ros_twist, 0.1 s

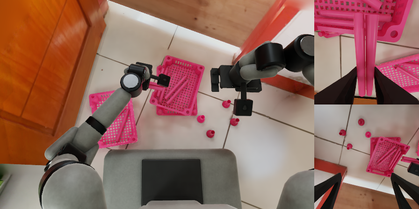R 361 -173 336, 2 1 -100, 2 100 1, 89. L 472 100 122, 9 -2 -100, -97 24 -9, 30. Camera 121 57 942, 30 -2 -95, -1 -100 1

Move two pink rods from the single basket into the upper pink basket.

right_twist: {linear: {x: 0.000, y: 0.000, z: 0.000}, angular: {x: 0.00, y: 0.00, z: 0.00}}
right_gripper: {position: 0.089}
left_twist: {linear: {x: 0.054, y: -0.132, z: 0.003}, angular: {x: 0.04, y: -0.03, z: -0.14}}
left_gripper: {position: 0.000}
